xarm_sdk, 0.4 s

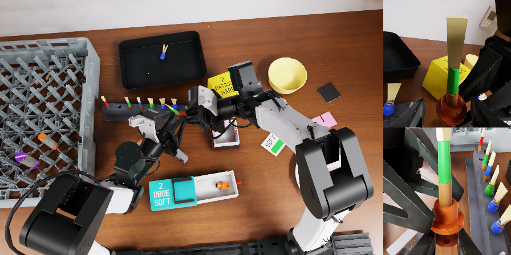R 353 2 129, 5 89 -46, 100 -7 -3, 19. L 347 33 146, 77 -63 -9, -55 -73 41, 39. Camera 21 11 915, 36 -2 -93, -8 -100 -1
right.set_servo_cartesian([353.2, 2.4, 129.4, -176.6, -62.4, 83.1])
right.set_gripper_position(175)
left.set_servo_cartesian([347.1, 33.5, 146.0, 102.4, -65.1, 39.1])
left.set_gripper_position(353)

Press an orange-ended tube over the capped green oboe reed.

right.set_servo_cartesian([357.2, -0.7, 127.9, -178.7, -61.4, 83.9])
right.set_gripper_position(137)
left.set_servo_cartesian([328.1, 80.7, 164.6, 100.6, -69.0, 44.3])
left.set_gripper_position(352)
